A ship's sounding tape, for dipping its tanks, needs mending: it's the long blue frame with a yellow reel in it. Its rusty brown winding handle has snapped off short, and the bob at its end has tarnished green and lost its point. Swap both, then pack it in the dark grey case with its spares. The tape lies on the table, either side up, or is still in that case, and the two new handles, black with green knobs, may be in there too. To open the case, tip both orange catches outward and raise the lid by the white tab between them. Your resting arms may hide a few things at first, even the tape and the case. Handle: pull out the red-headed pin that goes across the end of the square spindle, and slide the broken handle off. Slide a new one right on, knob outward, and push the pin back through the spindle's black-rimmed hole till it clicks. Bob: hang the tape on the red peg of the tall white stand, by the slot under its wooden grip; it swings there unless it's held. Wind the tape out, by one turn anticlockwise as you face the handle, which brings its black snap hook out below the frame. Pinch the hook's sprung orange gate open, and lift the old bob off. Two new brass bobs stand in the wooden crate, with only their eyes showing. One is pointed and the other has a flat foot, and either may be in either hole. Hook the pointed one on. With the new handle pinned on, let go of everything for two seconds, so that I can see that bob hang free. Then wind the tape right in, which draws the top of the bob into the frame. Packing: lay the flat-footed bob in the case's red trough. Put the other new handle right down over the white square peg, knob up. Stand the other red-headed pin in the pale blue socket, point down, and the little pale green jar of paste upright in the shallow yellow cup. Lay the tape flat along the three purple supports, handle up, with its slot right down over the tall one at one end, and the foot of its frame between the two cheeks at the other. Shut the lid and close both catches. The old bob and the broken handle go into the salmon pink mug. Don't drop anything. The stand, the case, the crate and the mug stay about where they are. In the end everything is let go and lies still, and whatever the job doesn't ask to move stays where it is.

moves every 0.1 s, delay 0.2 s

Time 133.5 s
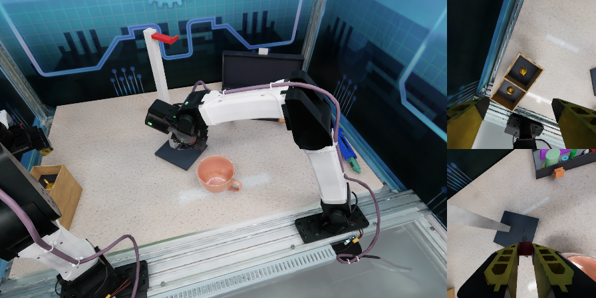C549 R481645392494578562595525479019 L386622347485597520580500560093

R523480521489512517490
R520482517491510515490
R523482520490511515490
R523482521489512516490
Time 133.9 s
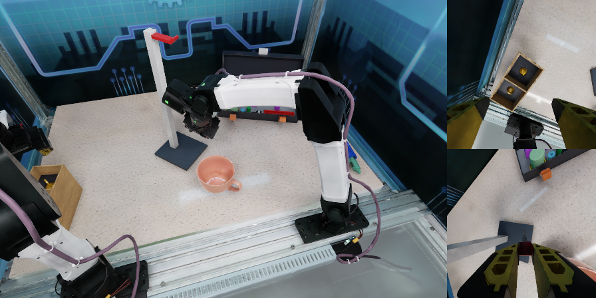C549 R489643400492584554588532464019 L386622347485597520580500560093

R517485515490509513490
R521484518490511514490
R521482518488512516490
R516480513491509514490
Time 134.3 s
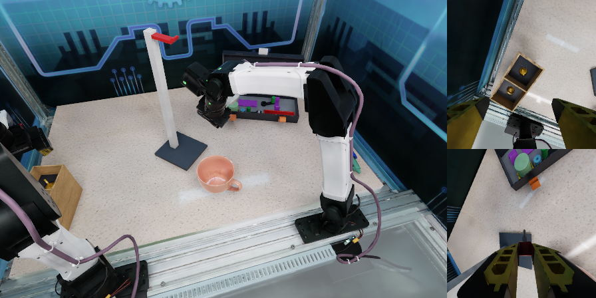C549 R497642408490588547579536450019 L386622347485597520580500560093

R519478518490511515490
R517476520490512516490
R518475525488514519490
R522479529487516519490
